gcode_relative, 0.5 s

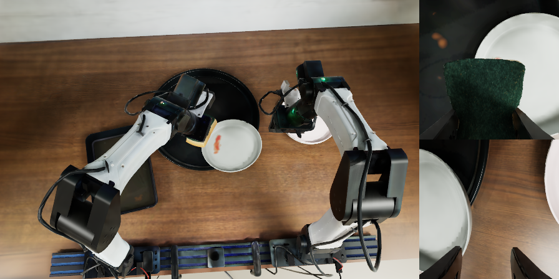R 332 -197 108, 5 28 -96, 4 -96 -28, 38. L 336 22 126, 23 -32 -92, -44 -88 19, 41. Camera -4 13 929, 36 -2 -93, -5 -100 0

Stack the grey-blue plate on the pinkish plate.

T1 G91 G1 X-3.9 Y19.9 Z-7.0 A-0.6 B1.1 C1.9 S38.3
T2 G91 G1 X-5.9 Y-0.3 Z-1.1 A0.3 B1.0 C1.6 S0.0
